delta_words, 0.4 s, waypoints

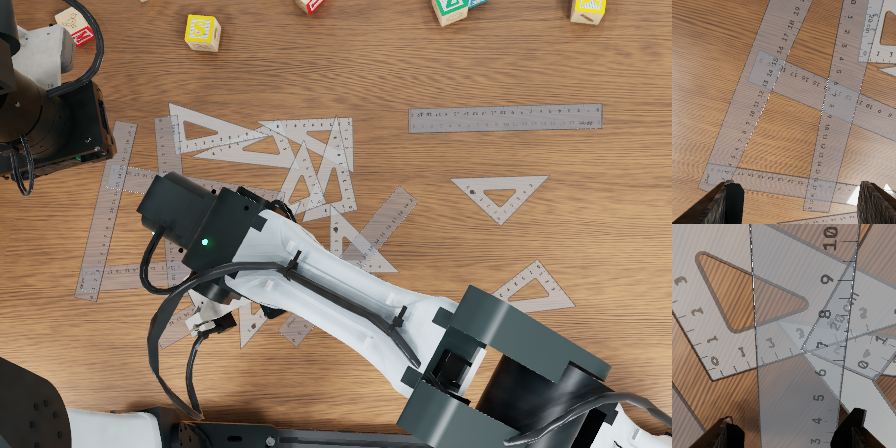R -141 834 67, 2 100 1, -46 0 89, 45. L -322 710 171, 1 100 -1, 97 0 23, 48. Camera 851, -11 99 13, 99 11 0

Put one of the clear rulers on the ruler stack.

R left 2 down 2 near 1 tipaway 0 close 8 L right 0 tipaway 0 close 1
